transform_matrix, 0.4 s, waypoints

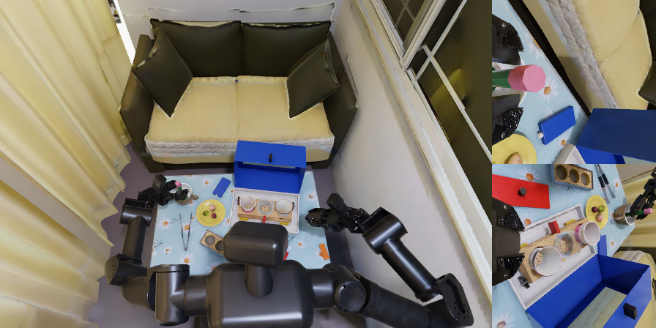R 331 -246 248, 41 59 -70, 82 -57 -1, 0. L 574 319 96, 59 -57 -57, -70 -72 0, 37. Camera -143 45 1392, 54 -3 -84, -5 -100 1
right matrix: 0.404 0.819 0.407 0.331 0.570 -0.574 0.588 -0.246 0.715 -0.006 -0.699 0.248; gripper: 0.000
left matrix: 0.407 -0.698 0.589 0.574 -0.403 -0.716 -0.570 0.319 0.820 -0.005 -0.573 0.096; gripper: 0.037

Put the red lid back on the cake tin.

right matrix: 0.398 0.820 0.413 0.331 0.566 -0.573 0.593 -0.246 0.722 -0.002 -0.692 0.248
left matrix: 0.419 -0.696 0.584 0.567 -0.409 -0.718 -0.563 0.324 0.811 -0.003 -0.585 0.105; gripper: 0.040
